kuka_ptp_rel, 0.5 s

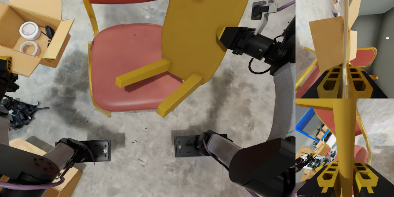R joints -29 79 62 -36 -64 -10, 342 -248 703, 66 67 -35, 38 -69 -61, 16. L joints 55 77 33 18 63 -66, 301 402 645, 96 -17 -20, 20 -5 98, 5. Camera 62 -8 1170, 19 -3 -98, -5 -100 2

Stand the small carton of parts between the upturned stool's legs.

R: PTP_REL {A1 10.13, A2 3.26, A3 -4.46, A4 -3.46, A5 -1.84, A6 -4.61}
R: GRIP(0.0)
L: GRIP(0.0)
